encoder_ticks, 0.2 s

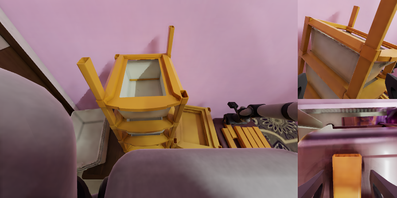R joints -47 50 -82 -46 86 18 -11, 450 -474 85, 34 -2 -94, -4 -100 1, 52. L joints -71 124 -118 -114 101 -46 -82, 239 333 475, 73 -67 14, -67 -68 29, 89. Torso joints 418. Base. Camera 64 59 721, 69 1 -72, 0 -100 -1
1517,2612,1113,1520,3032,2254,1921,52,1245,3454,700,755,3198,1522,1113,89,418,0,0,2048

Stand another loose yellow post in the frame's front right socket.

1526,2602,1119,1535,3027,2251,1916,52,1245,3454,700,755,3198,1522,1113,90,418,0,0,2048
